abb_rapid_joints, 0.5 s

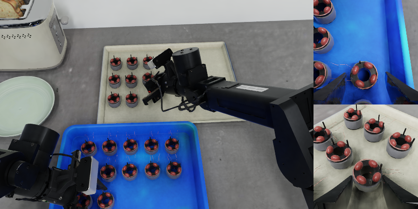R joints 22 143 103 5 -15 -11, 579 -5 18, 62 54 -56, 66 -76 -1, 35. L joints -17 94 47 -30 36 71, 248 120 31, -3 -61 -79, -100 3 2, 47. Camera 74 14 604, 58 -4 -81, -7 -100 0
T_ROB_R: MoveAbsJ [22.2,142.7,102.9,5.4,-14.5,-10.6], vmax, fine, tool0;
T_ROB_R: g_MoveTo 35.1;
T_ROB_L: MoveAbsJ [-17.2,94.4,46.9,-30.3,36.3,71.2], vmax, fine, tool0;
T_ROB_L: g_MoveTo 47.4;

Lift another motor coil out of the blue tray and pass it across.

T_ROB_R: MoveAbsJ [22.1,142.9,102.5,6.5,-14.5,-10.6], vmax, fine, tool0;
T_ROB_R: g_MoveTo 49.9;
T_ROB_L: MoveAbsJ [-17.4,95.1,46.5,-28.8,35.8,70.4], vmax, fine, tool0;
T_ROB_L: g_MoveTo 20.0;
